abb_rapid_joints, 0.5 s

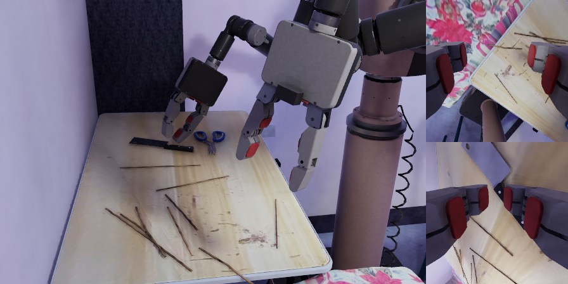R joints -71 93 -130 103 -2 -87 -70, 574 -248 40, 52 19 -83, -78 -28 -56, 31. L joints -158 -117 85 -102 43 148 -22, 419 414 254, 28 1 -96, 61 -77 17, 106. Camera 632 1169 659, -13 -90 -41, -99 14 0
T_ROB_R: MoveAbsJ [-71.0,92.6,-129.7,102.8,-1.8,-87.1,-70.2], vmax, fine, tool0;
T_ROB_R: g_MoveTo 31.2;
T_ROB_L: MoveAbsJ [-157.6,-117.3,85.1,-101.9,42.9,148.2,-22.3], vmax, fine, tool0;
T_ROB_L: g_MoveTo 105.6;

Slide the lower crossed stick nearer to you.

T_ROB_R: MoveAbsJ [-66.4,93.3,-129.0,106.4,0.8,-94.3,-70.3], vmax, fine, tool0;
T_ROB_R: g_MoveTo 35.9;
T_ROB_L: g_MoveTo 105.4;
